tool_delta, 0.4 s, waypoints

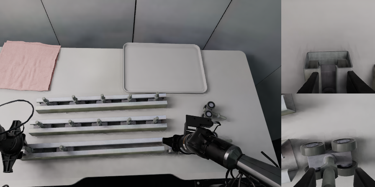R 217 762 153, 4 99 16, 99 -2 -14, 39. L -352 789 132, 0 100 0, -6 0 100, 29. Camera 843, 8 90 42, 100 -9 0

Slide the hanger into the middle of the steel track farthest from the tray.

R498496518502500491491 L498497506503498500501
